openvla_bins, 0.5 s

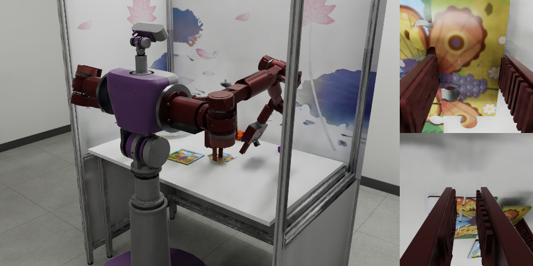R 213 88 2062, -44 80 40, -48 17 -86, 12. L 88 118 2066, 0 94 35, -61 27 -74, 39. Camera 845, 0 -94 -34

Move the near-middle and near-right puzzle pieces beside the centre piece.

128 128 128 128 128 128 31 130 133 129 128 128 128 94
